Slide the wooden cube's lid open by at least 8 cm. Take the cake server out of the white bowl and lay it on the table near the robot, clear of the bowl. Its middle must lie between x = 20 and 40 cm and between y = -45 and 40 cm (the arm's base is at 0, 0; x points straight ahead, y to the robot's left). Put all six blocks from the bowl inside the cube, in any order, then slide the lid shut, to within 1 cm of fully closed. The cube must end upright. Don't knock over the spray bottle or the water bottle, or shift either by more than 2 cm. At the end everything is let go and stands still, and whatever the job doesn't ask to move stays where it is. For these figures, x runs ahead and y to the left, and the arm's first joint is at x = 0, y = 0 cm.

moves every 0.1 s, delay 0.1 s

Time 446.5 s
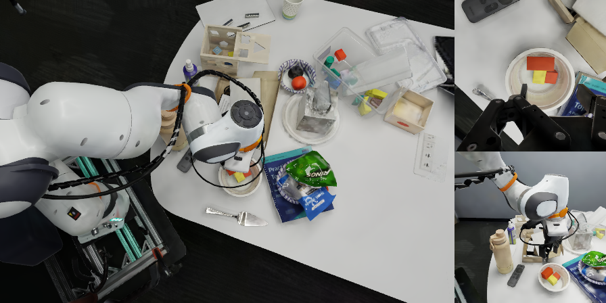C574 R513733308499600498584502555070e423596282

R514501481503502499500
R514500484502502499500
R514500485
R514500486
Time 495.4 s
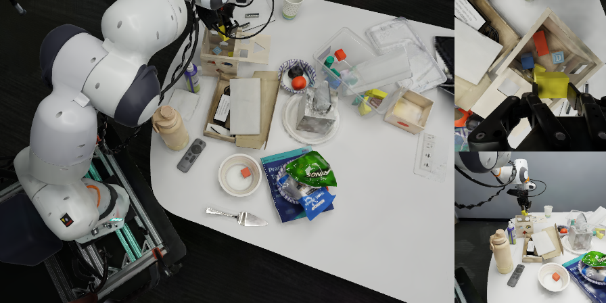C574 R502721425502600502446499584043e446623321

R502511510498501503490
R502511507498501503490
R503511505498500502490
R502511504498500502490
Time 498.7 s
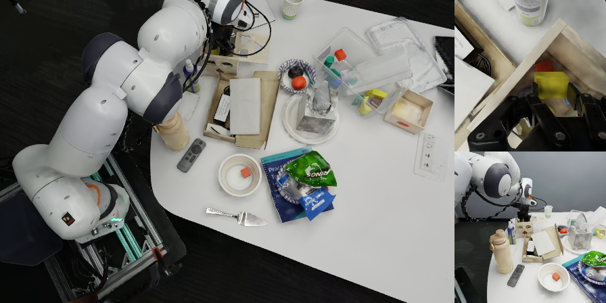C574 R494749420481597485446503584043e454642330

R498515507504501501490
R498514507504501501490
R498515507503501501490
R498516506503501501490
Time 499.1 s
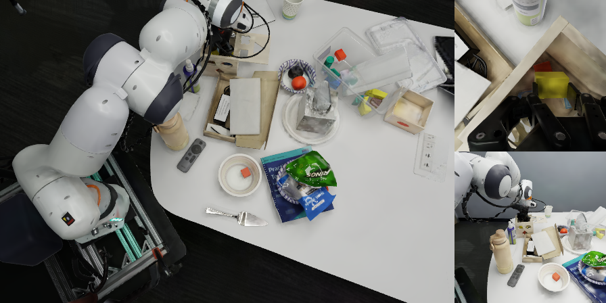C574 R493752420481597485446502584043e454642331

R499514506503501500490
R500512506503502500490
R500509506503501500514
R500508506503501500508
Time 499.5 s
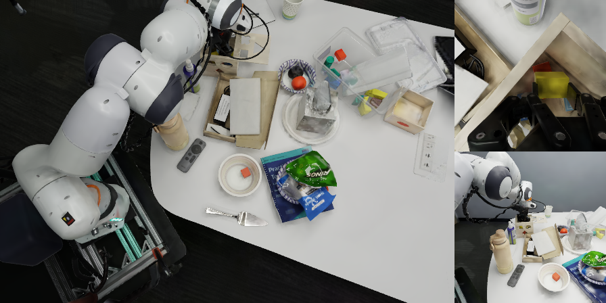C574 R493753420481597485446502584043e454643331

R500507506503501500508
R500507505503501500500
R500507504
R499505503
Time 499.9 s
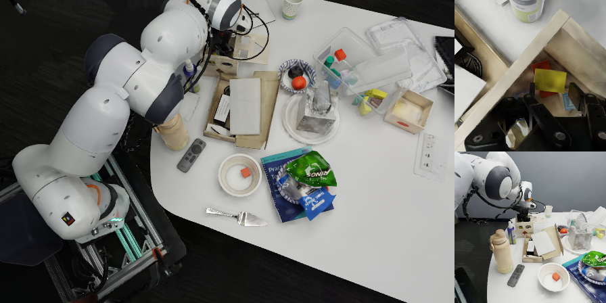C574 R493755421482597487446501584050e454643331

R499502503
R498500502
R499498502
R499498501
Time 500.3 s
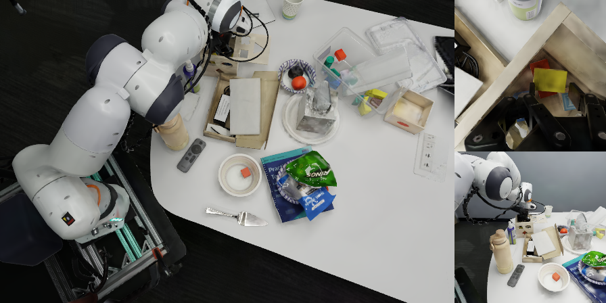C574 R493756421481598488447500584050e454644331

hold
hold
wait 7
R503485500
R505471501
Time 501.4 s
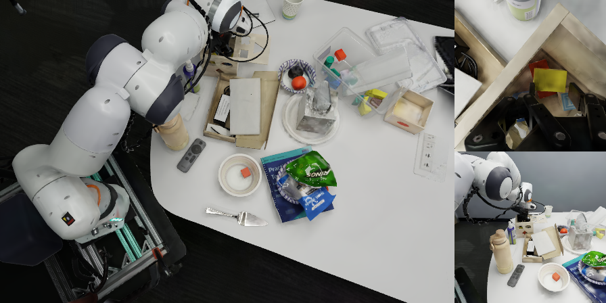C574 R493755421481598488447500585050e454643331

R507450503
R508435502
R508428494
R509429486498500501500
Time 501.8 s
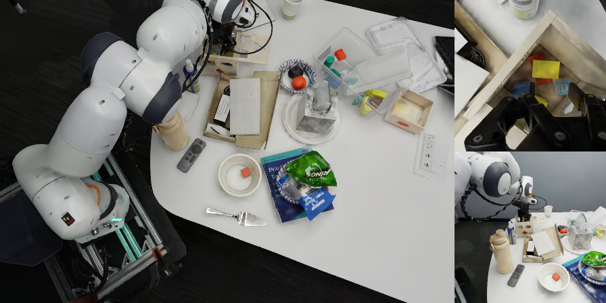C574 R497740423482598490447499585050e453638329

R508451470499501500490
R508473457499501499490
R505491447499501499493
R503501442499501498500
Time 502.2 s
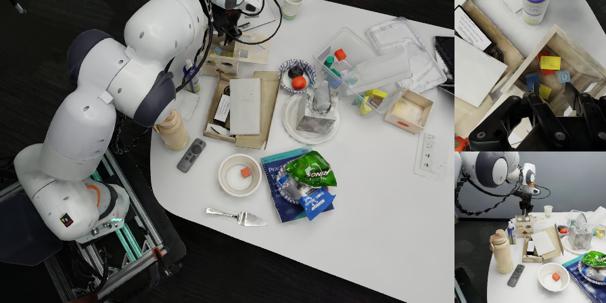C574 R501727416483598491448499585040e452630323

R501503442500501497500
R500501442501501497500
R499498442501501496500
R499497442501501496500e475460468
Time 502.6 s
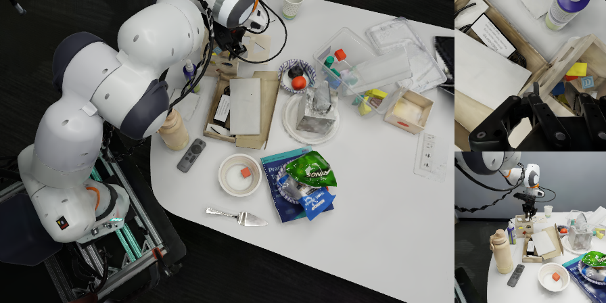C574 R505728401485599492449499586040e450621314

R499496442501501496500
R499496443501500496500
R500496444502500495500
R501497444502500495500
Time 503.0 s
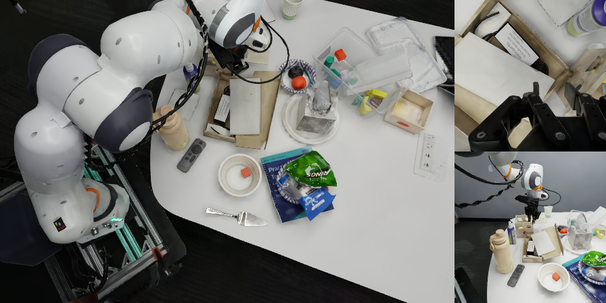C574 R507728386488599493451500587040e445612306

R502497444502501495500
R502497445502501496500
R502496446502501496500
R502496448502500496500
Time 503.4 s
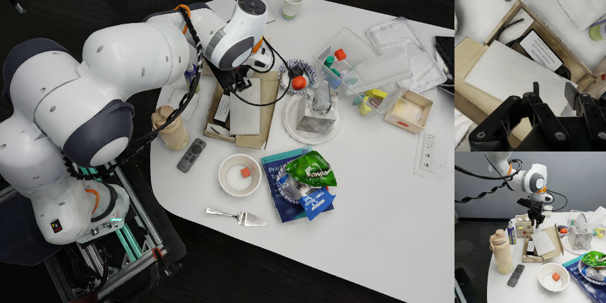C574 R510728370491599496452499588040e440606299

R502495449502500495500
R502495449502500495500
R502496450502500496500
R503496450502500496500
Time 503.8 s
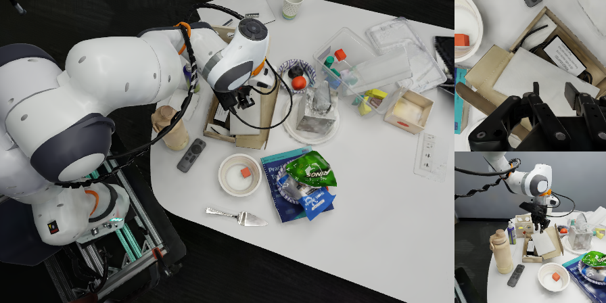C574 R513727355494600497453499589040e435602293

R504497451502500496500
R504499451502500496500
R504500452501500496500
R504501453501500496500
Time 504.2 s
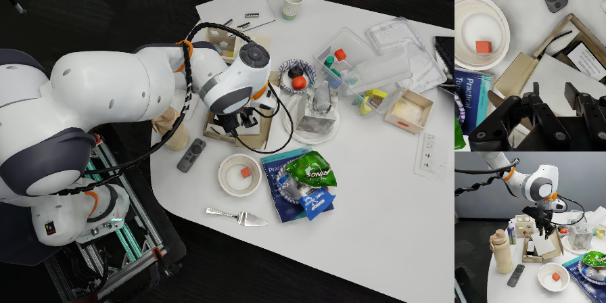C574 R515728340497600499455499589040e430600289

R504503454501500497500
R505505455
R505506455
R506508457
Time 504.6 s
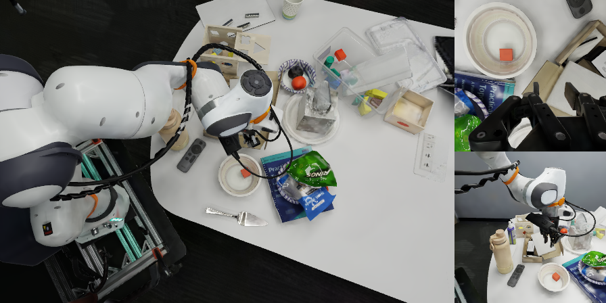C574 R518730325498600500456499590040e429598286

R505508461501499498500
R505507468
R503505475
R502503483
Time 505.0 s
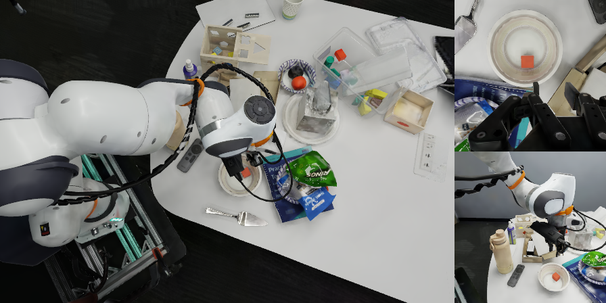C574 R520733313499600500457499590040e429598283

R502502487500499499500
R502501490
R503501491
R503502492
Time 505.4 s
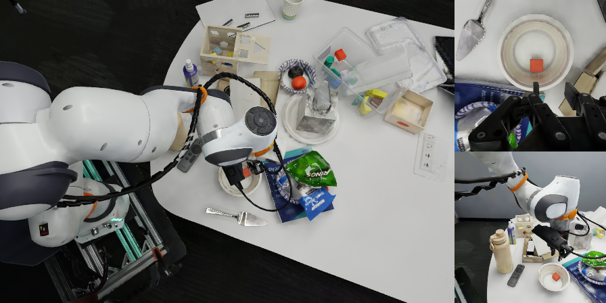C574 R520734308498600500457499590040e429598282

R503502492
R503502493
R503503493
R503502495
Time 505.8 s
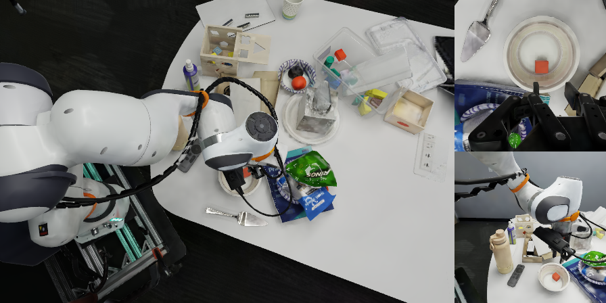C574 R521734306499600500457499590040e429598282

R502502498
R502502501
R502501502
R502501502
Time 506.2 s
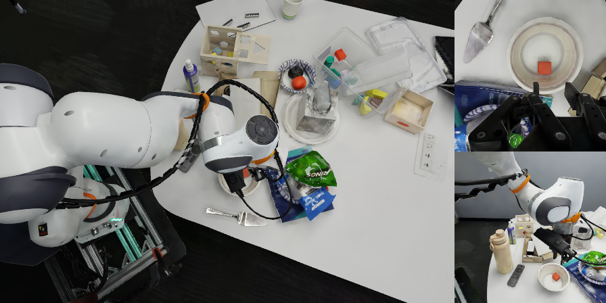C574 R521734305499600500457499590040e429598282

R502501502
R501501502
R501501502
R501501502
R500501502
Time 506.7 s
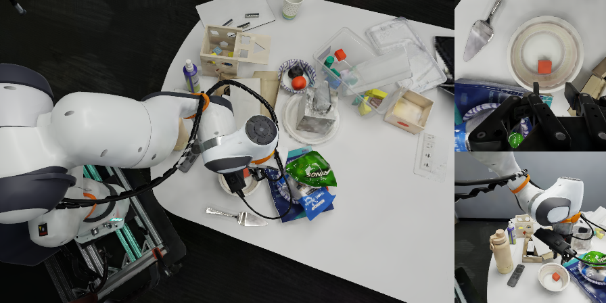C574 R521734305499600500456499590040e429598282

hold
hold
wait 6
R499514499503501496500
R497529498506500493500
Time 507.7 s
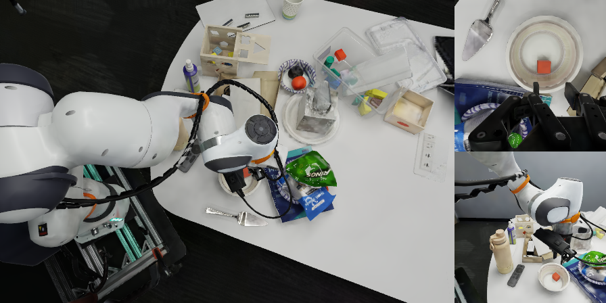C574 R521735305501600501456499590040e430599282

R495529498506500494500
R492536497506500494500
R494539498507499493500
R495541500507499493500
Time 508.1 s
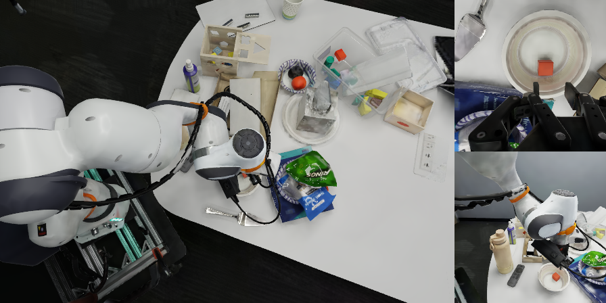C574 R520745305508599508456497590040e435600281

R496540500505499495500
R499536501503499497500
R502530503
R503522504
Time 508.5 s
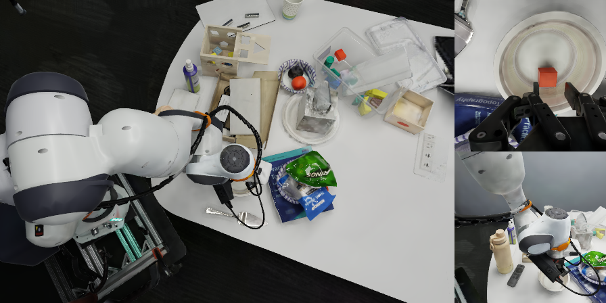C574 R519756304513598512456495590040e442604281

R505517504
R506513504
R508511504
R508511504
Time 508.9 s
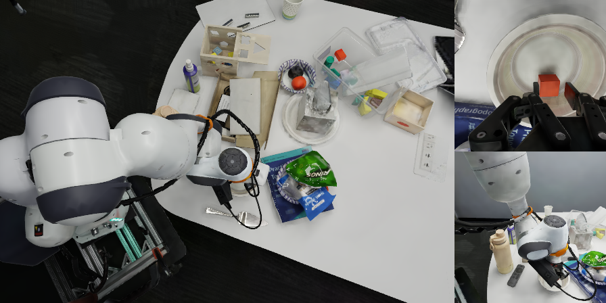C574 R519761305513598512456495590040e447607281

R507511504
R507511504
R507511504
R506508504
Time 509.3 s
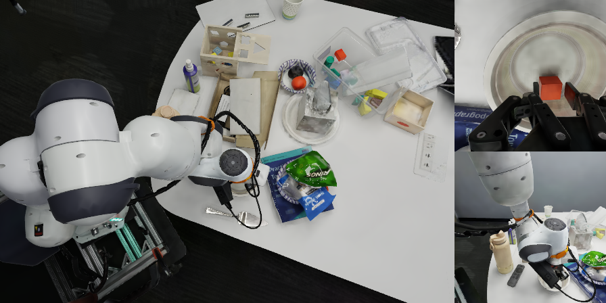C574 R519764305513598512456495590040e449609281

R506505504
R506503503
R505501503
R505501503
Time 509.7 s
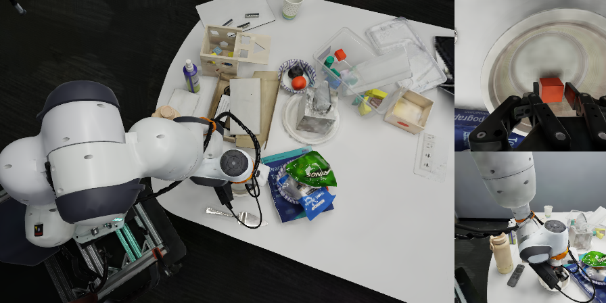C574 R519765305513598512456494590040e451610281

R505501503
R504501503
R502501502
R501501502
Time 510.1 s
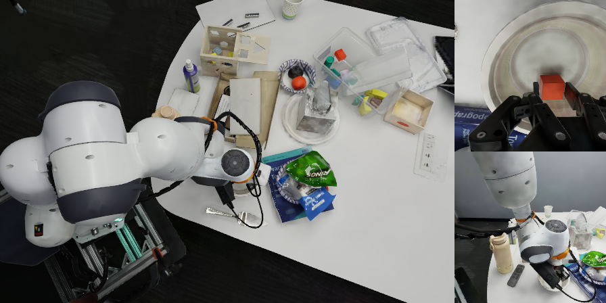C574 R521765306513598513455495589040e451610281

hold
hold
hold
R499499498
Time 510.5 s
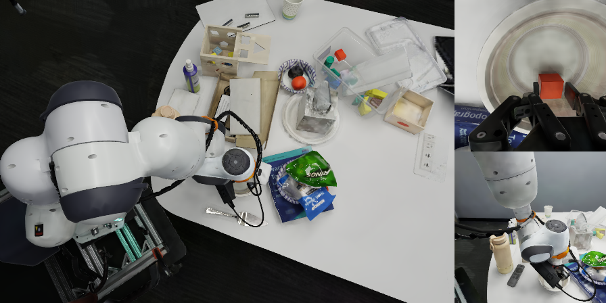C574 R521765306513598513455494589040e452610282

R499499498
R499499498
hold
hold
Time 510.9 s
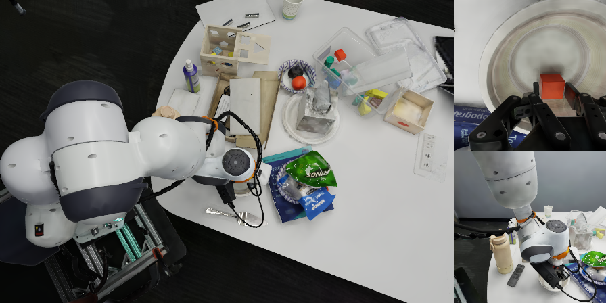C574 R521765306513598513455495589040e451610282

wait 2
R497487499
R496475497
R495455495499500501500
R494439494498500502500
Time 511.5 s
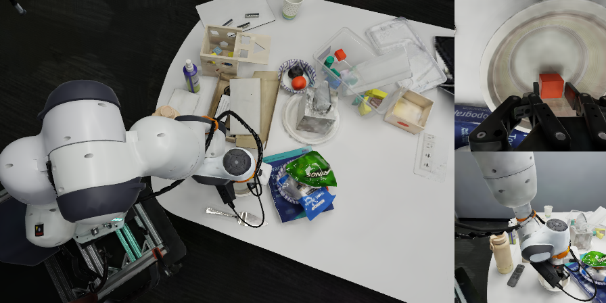C574 R521762306512598513455494589040e448608282

R497429495494499505500
R499425499490499508500
R502435501489500509500
R505447501489500508500
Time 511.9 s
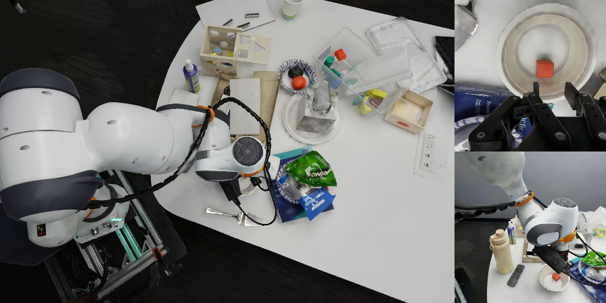C574 R521743306504600508453495588040e436601282

R504469498492501505500
R503487495494501503500
R501499493496502501500
R501503493496502500500
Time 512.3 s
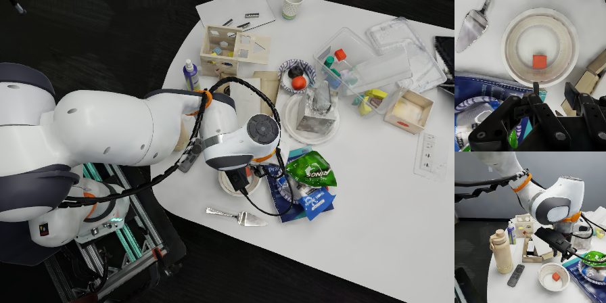C574 R522734308499600503453497588040e430599282

R501503494497502500500
R501503495497501500500
R501503496
R501502497
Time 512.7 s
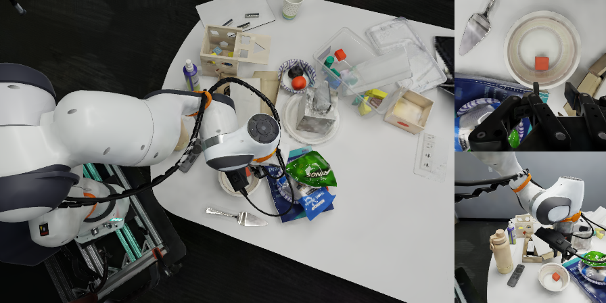C574 R522734306499600501453499588040e430599282

R501502498
R502501499
hold
hold
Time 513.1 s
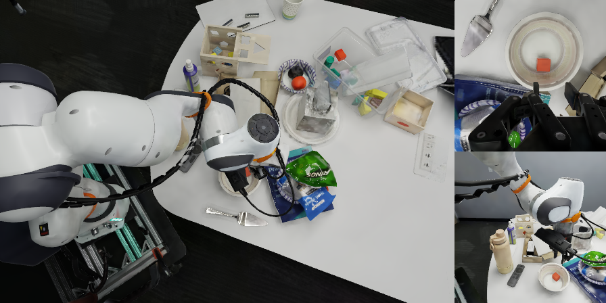C574 R522735306499600500454499589040e431599282

hold
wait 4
R497511499502501497500
R495522498504501495500
R492536498506502491500
